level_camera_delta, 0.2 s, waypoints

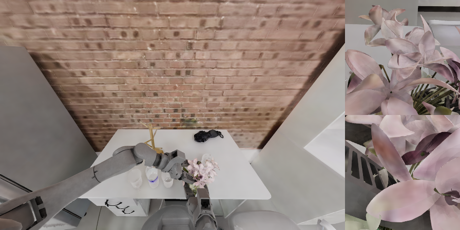R 120 617 262, 1 45 89, 100 0 -1, 96. L 130 562 275, 83 56 3, 3 0 -100, 86. Base. Camera 721, 0 54 84, 100 0 0

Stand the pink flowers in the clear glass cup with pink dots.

R500500500500500500459 L501498501500500500459 B500500500
